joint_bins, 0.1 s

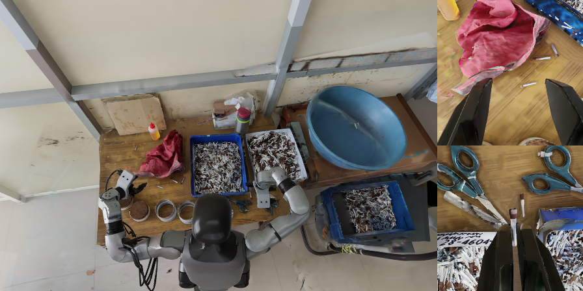R joints -107 -76 92 2 -11 -63 63, 245 -174 97, 0 -1 -100, -8 100 -1, 3. L joints 11 73 50 -1 -39 42 -67, 250 325 143, 68 -45 -58, -54 -84 1, 47. Camera -121 1 1166, 48 1 -88, 5 -100 2

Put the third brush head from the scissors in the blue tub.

126 141 129 135 133 133 131 0 128 128 128 128 128 128 128 147
